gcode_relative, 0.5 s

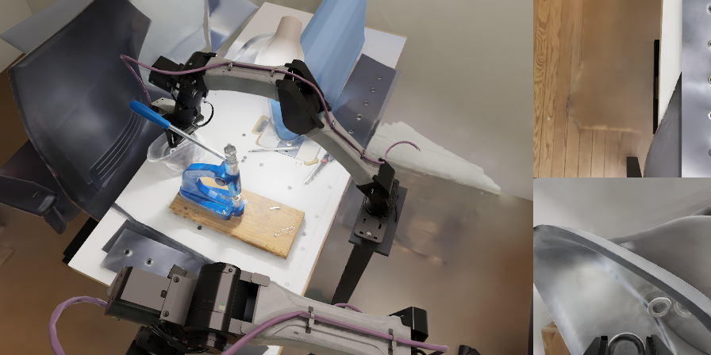R 543 -163 121, 29 32 -90, -11 -93 -36, 16. L 270 278 323, 49 2 -87, 3 -100 0, 90. Camera 53 369 977, 22 -51 -83, -92 -39 0

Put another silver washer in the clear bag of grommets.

T1 G91 G1 X-0.4 Y0.1 Z-0.2 A0.1 B0.2 C0.3 S10.7
